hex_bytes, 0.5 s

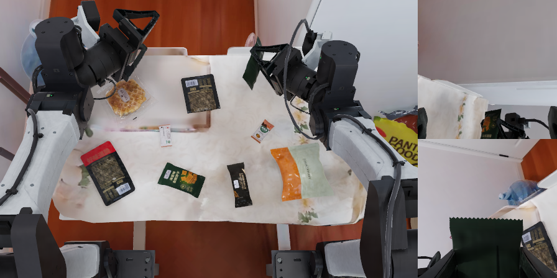R 99 700 409, -66 35 67, 38 92 -11, 47. L -125 626 419, 62 31 72, 37 -93 8, 98. Camera 864, -1 95 32, 100 1 0

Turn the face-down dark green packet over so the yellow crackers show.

55C6F77CF9E659FAF19364C27738BB63C595550000
